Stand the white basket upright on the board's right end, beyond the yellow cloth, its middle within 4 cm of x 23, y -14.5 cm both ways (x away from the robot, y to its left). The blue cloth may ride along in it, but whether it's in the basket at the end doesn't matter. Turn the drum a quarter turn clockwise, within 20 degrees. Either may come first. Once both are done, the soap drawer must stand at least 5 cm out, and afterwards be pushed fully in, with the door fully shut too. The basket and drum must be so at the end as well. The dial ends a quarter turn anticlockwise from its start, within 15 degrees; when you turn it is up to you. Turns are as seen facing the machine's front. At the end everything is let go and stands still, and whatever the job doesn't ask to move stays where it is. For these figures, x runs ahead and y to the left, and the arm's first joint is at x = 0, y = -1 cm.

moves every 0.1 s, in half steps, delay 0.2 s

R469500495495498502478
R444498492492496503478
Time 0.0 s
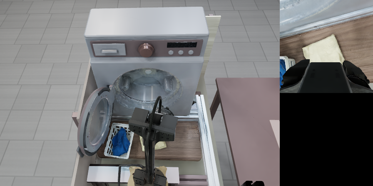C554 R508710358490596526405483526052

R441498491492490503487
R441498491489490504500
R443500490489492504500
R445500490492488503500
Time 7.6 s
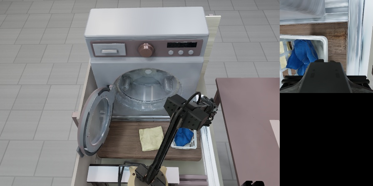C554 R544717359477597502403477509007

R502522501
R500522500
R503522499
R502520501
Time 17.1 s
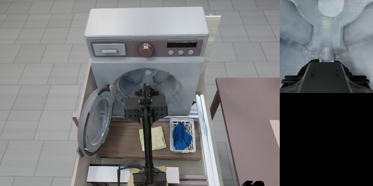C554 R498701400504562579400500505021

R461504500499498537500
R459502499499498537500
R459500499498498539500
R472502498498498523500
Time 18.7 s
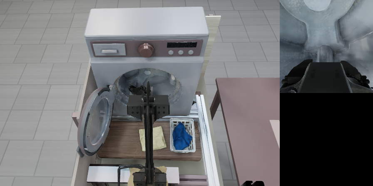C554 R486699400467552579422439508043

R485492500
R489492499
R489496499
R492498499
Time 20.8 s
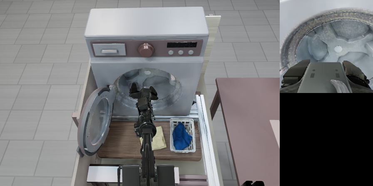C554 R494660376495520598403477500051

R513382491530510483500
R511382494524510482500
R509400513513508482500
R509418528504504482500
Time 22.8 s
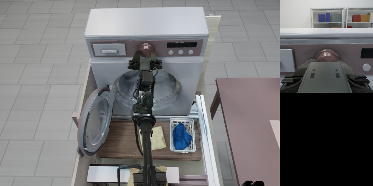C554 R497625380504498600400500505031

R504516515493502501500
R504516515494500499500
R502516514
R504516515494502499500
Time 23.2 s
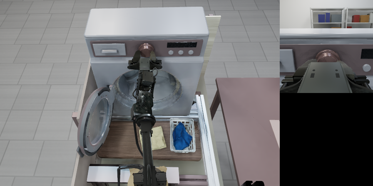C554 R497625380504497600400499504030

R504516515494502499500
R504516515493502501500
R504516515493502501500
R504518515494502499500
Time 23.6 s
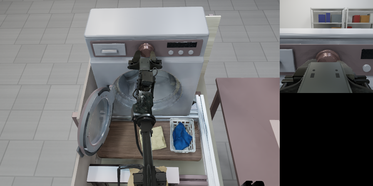C554 R497625380504497600400500504030

R502516514493502501500
R502516514493500501500
R502516514
R505516513
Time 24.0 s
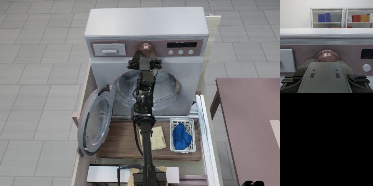C554 R497625380505497600400499505030

R505518513494502499500
R504516515494502499500
R504516515494502499500
R504516515494502499500
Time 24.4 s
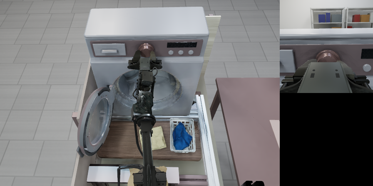C554 R497625380504497600400499504030

R502516514493502501500
R504518515493502501500
R504516515
R505516513
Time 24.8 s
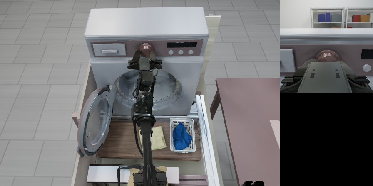C554 R497625380505498600400500505030

R504516515
R504516515
R504518515494502499500
R504518506494502499522
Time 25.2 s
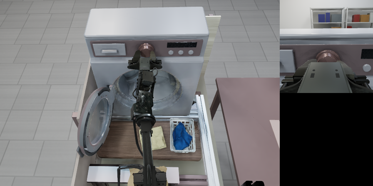C554 R497625380505498600400499505030

R502518501494500499522
R505516498495502502513
R512512492495504502500
R513512491496504500500
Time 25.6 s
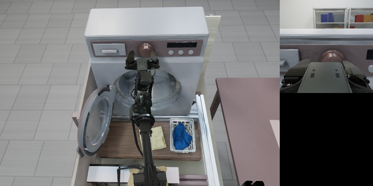C554 R495625380502498600400500502050

R510506487
R511504490
R511504494
R510502498
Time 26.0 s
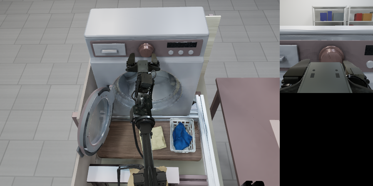C554 R495626379502499600400500502051

R510504498
R510504498
R510504498
R507502499
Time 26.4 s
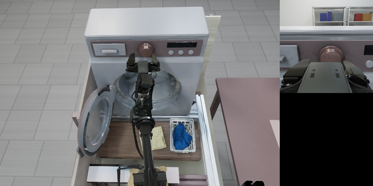C554 R496626379503499600400500503051

R504502500
hold
hold
hold
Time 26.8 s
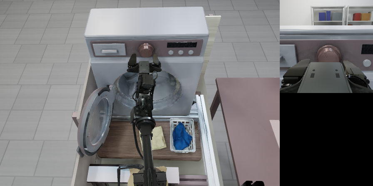C554 R497627379504499600400500504051

hold
R505500504499500484500
R510500507497500468500
R508500510500500467500
R504500515499500473500
R501502516498500479500
R501498516500500480500
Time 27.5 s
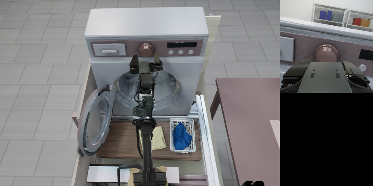C554 R498628380504501600402520504051

R501496518501500478500
R500494515501500483500
R500494509503500493479
R500494504503500497479
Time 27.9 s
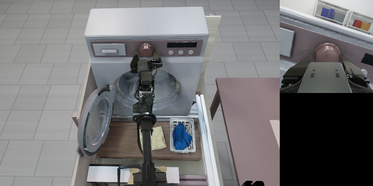C554 R498628382504502600405531503051

R498496504503500499487
R497494503502500501487
R497496503502500501487
R498498504
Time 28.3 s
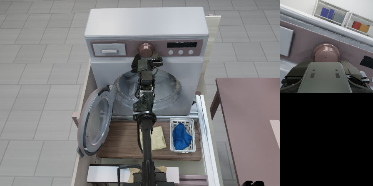C554 R499628382504502600406534503044

R498498504
R499494502
R499496502
hold
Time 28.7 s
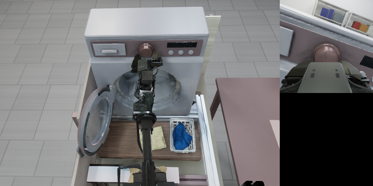C554 R499628382505502600406534504044

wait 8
R499498502501500465490
R498498504497500428490
R499496502498498418490
R497498503498498418490
R497500503496500417490
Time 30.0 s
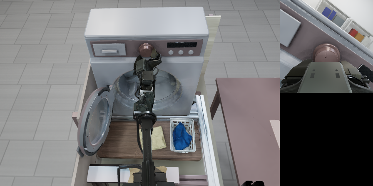C554 R499628382505501600422562503044

R495500502495500419490
R492502503496498421490
R492504503495498419490
R492504503496498452514
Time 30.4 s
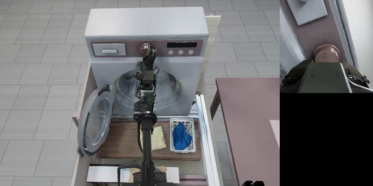C554 R500626382505500600480598501044

R492508503497496488509
R492510503496496500507
R496504500
R496504500
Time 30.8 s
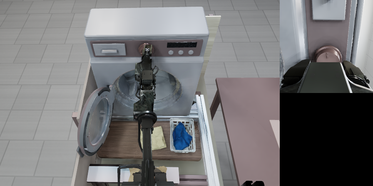C554 R499626383503500600501600500051

hold
hold
hold
hold
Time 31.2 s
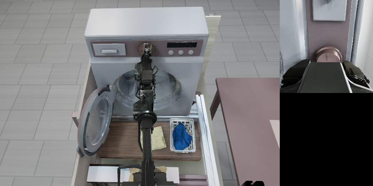C554 R499626383503500600501600500051

hold
hold
R496502480
R491502461
R474494466504498500500
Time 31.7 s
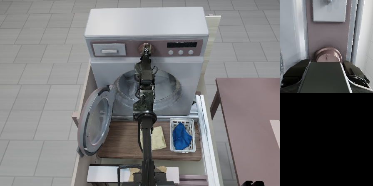C554 R499626383503500600502600500051

R468494483504500500500
R445500490
R451498491
R440498497
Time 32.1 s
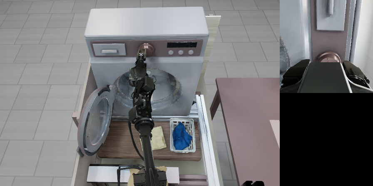C554 R493626378504500600502600500051

R436494501
R424498503
R429496505499498502481
R441496508499498502481
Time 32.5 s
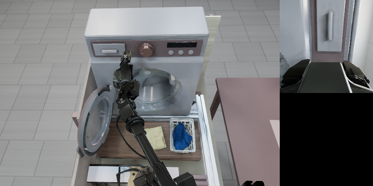C554 R480627378502500600502600500051

R452496509502498501488
R464498506
R480498504
R492494512
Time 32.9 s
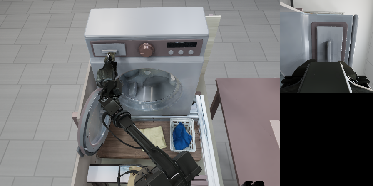C554 R471627379501501600503600499033

R501494518
R502498519
R505496518
R505494518
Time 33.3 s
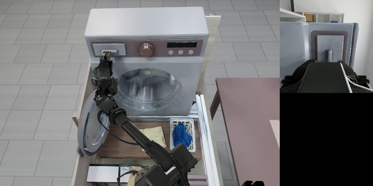C554 R468627381501501600502600499032

R505496518
R506496516
R506496511
R506494507502502501468
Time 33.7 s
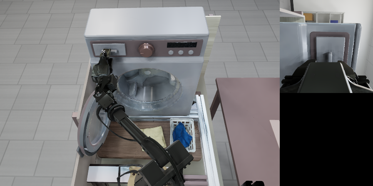C554 R468627384501501600502600499032

R505494502502502501468
R506494501502502501482
R506500501501502498494
R505498502501502498494
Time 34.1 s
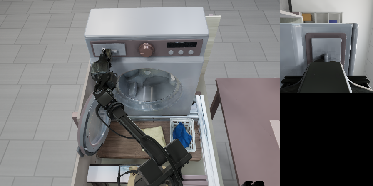C554 R468625385502500600500600500007

R505500502500502500494
R506500501
R504500500
hold
R504500502
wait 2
R501500474
R499502453
R496500446
R496500465
R496502470
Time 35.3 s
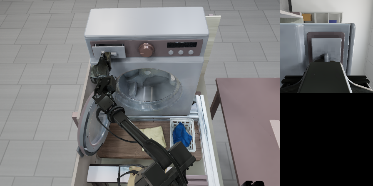C554 R467625379502499600500600501007

R496502470
R497502468
R496500474
R497502477
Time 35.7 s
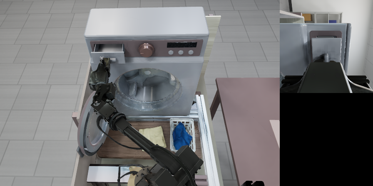C554 R467625375501499600500600501007

R498502479
R498500479
R498500479
R499502482
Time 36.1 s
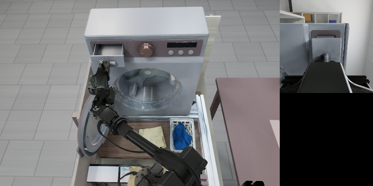C554 R467625372501499600500600501007

R500502487
R499500493
R501500494
R501500494
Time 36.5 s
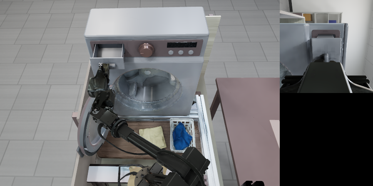C554 R467625370501499600500600501007

R500502496
R500500496
R499500497
hold
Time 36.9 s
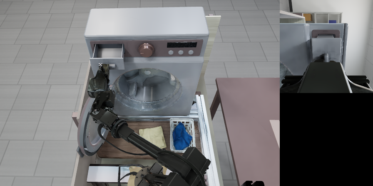C554 R467625369501499600500600501007

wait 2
R501500527
R501502551
R507500556
R507502552
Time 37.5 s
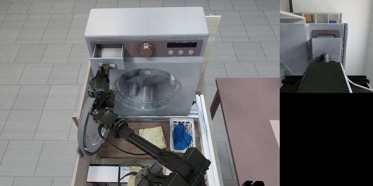C554 R467625371501499600500600501007

R506502545
R506502540
R504502535
R506504531
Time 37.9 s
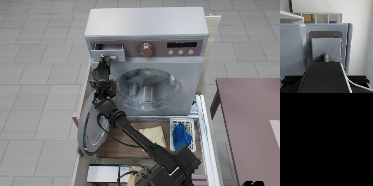C554 R467625379501499600500600501007

R505504528
R504504526
R503504523
R503504523
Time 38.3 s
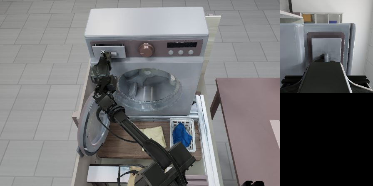C554 R467625383501500600500600500007

R503504521
R503504517498502499520
R502504514498502499520
R501504512499500502515
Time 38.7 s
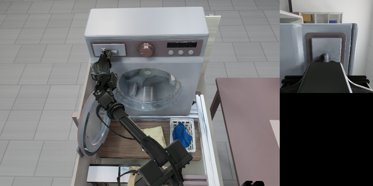C554 R468626385502500600502600500011

R499498508
R500498509
R500500509
R499498506
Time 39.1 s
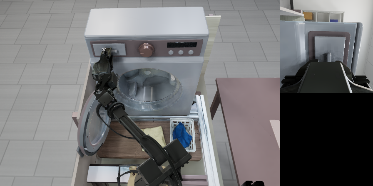C554 R468626385502501600503600499025

R500498504
R499500506
R499500506
R500500504
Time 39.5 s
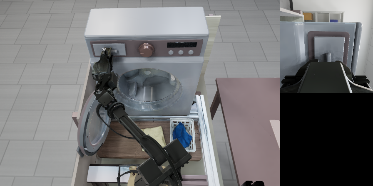C554 R468626385502500600502600500025

R500500504
R500500504
R500500504
R500500504
R500500504
R500500504
R500500504
R500500504
R500500504
R498500481499498502500
R497500459501498503500
R492500455503488512500
R482498457503476523500
R479500464501470527500
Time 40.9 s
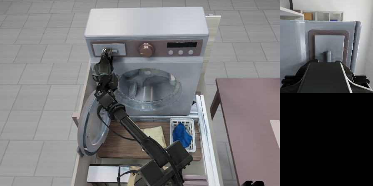C554 R469626382501500600499600500025

R478500466501468527500
R480502467497470525500
R481502469495470526500
R478500470490470526500
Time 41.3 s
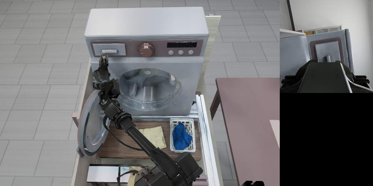C554 R464627376479499598481598497025

R478504470487472525500
R475504469485474524500
R474506471482474520500
R473508472476474518474
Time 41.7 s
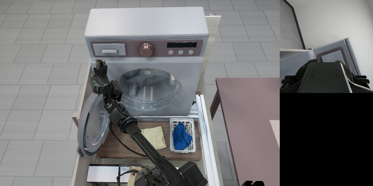C554 R459628372462502593467593485025

R475508473475476517474
R473508472472480518487
R472504474470482517500
R471506476467484509500
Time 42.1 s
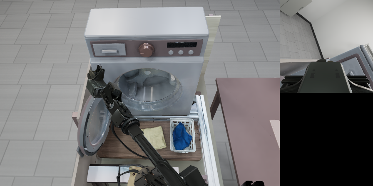C554 R453632368444515582460582458000

R471508476466486507500
R471510476466488507500
R471516478463490503500
R471518478462492500500
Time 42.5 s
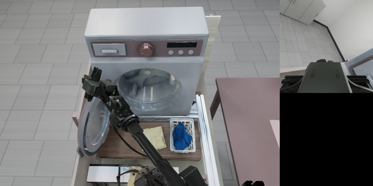C554 R450634364438529573460569439000

R470520480463494499500
R472522480463498494500
R474522479463500494500
R476522480466502493500
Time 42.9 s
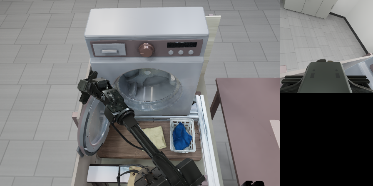C554 R446639362439551560461547421000

R478524481467506490500
R481526483468508488500
R481526483469510486500
R485524484474512486500
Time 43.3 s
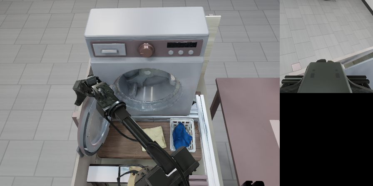C554 R444644360446567550459531414000

R485520484479510488500
R489516486484506491500
R488508488491500496500
R491508487494502495500
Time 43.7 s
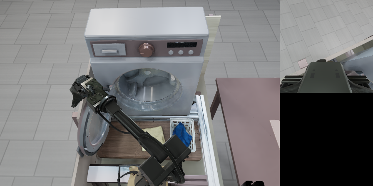C554 R443650358460582541452520415000

R494510489490508493500
R491512487488508492500
R491514487491506491500
R491508487494502495500
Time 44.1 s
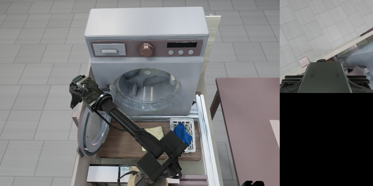C554 R443652358467586538447517417000

R492502490
R491498491
R492498490
R493498490
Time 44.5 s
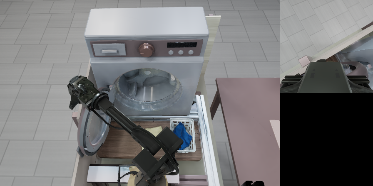C554 R443653358471588537446516418000

R492498490
R493498490
R496496494
hold
hold
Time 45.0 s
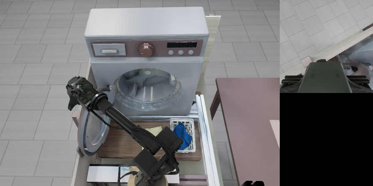C554 R442653357470588536447516417000

R526502486501508503500
R554502474500516504500
R544496481503512503500
R550498483503520503500
R565502479502532505500
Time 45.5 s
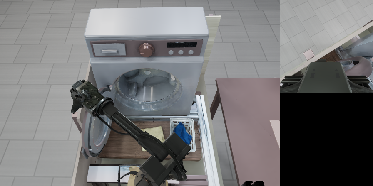C554 R446653353469587538443515419000

R549502485503522503500
R552502491503522503500
R567504493504530506500
R560502494505526504500
